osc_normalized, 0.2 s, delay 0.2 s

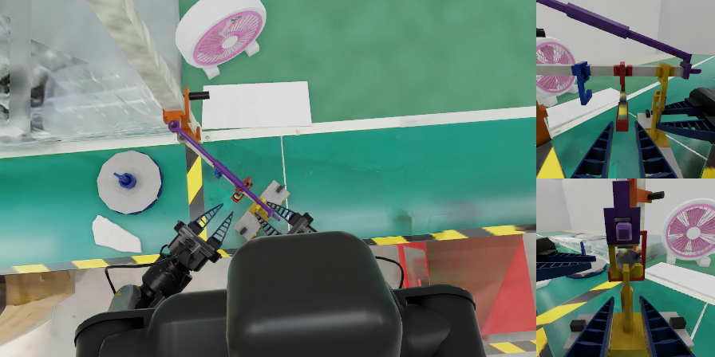R 234 4 90, 71 70 -8, 70 -71 0, 31. L 234 94 122, 72 -69 -2, -69 -72 2, 25. Camera 129 3 1147, 17 -1 -99, -8 -100 0

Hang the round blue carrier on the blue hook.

[0.002, -0.001, -0.002, 0.000, 0.000, 0.000, 0.37, 0.000, 0.000, 0.000, 0.000, 0.000, 0.000, 0.48]
